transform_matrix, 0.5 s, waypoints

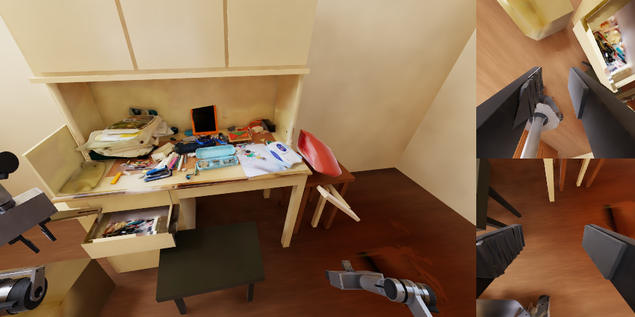R 615 -399 -186, 51 1 -86, 0 -100 -1, 72. L 594 601 79, 0 1 -100, 89 -47 0, 33. Base. Camera 252 -1 627, 82 0 -57, 0 -100 0
right matrix: 0.862 0.002 0.506 0.615 -0.002 -1.000 0.007 -0.399 0.506 -0.007 -0.862 -0.186; gripper: 0.072
left matrix: 0.465 0.885 0.004 0.594 0.885 -0.465 0.008 0.601 0.009 -0.001 -1.000 0.079; gripper: 0.033
base: 0.000 0.000 0.000

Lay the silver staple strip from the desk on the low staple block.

right matrix: 0.863 0.000 0.506 0.615 -0.004 -1.000 0.007 -0.399 0.506 -0.008 -0.863 -0.186
left matrix: 0.465 0.885 0.004 0.594 0.885 -0.465 0.008 0.601 0.009 0.000 -1.000 0.080
base: 0.024 -0.005 -0.042
